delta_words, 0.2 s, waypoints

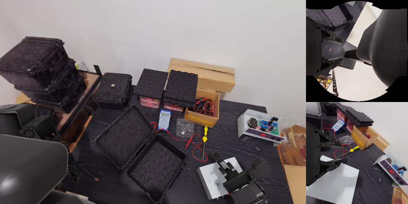R 320 734 188, 4 73 68, 59 53 -61, 49. L -322 611 69, 21 79 -58, -97 7 -25, 59. Camera 861, 0 81 59, 100 0 0

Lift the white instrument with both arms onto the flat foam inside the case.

R right 21 up 6 near 39 tipaway 7 cw 8 open 1 L right 0 close 1
